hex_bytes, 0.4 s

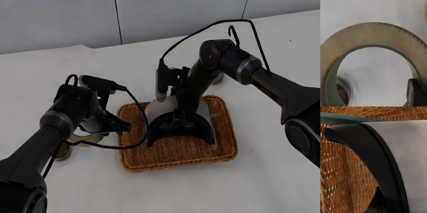R 34 814 414, -38 92 -13, 0 14 99, 70. L -143 813 370, 5 98 20, 98 -1 -22, 18. Camera 926, 0 89 47, 100 0 0

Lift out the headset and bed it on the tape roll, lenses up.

8008067F67F98057FBB46800800800800800800FFF
